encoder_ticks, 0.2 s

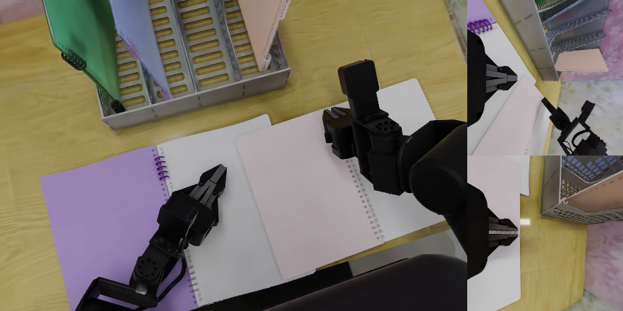R joints 19 -19 4 -128 -42 65 -31, 334 -212 24, 55 3 -83, 4 -100 0, 7. L joints 26 22 -25 -109 -2 3 -16, 289 14 35, 62 -69 -38, -75 -67 0, 0. Camera 154 27 839, 20 -6 -98, -28 -96 0
2266,1836,2095,593,1574,2785,1700,7,2343,2298,1767,813,2022,2087,1862,0

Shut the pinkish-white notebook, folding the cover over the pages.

2298,1832,2074,526,1565,2788,1691,0,2343,2298,1767,813,2022,2087,1862,0
